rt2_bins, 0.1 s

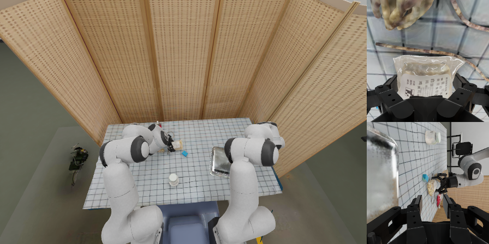R 474 -330 173, 5 93 -36, 4 36 93, 35. L 587 104 18, 7 -43 -90, 99 17 0, 85. Camera -69 43 1153, 63 -2 -78, -1 -100 1

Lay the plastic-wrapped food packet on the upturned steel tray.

0 129 130 130 129 128 129 151 128 128 128 128 128 128 0
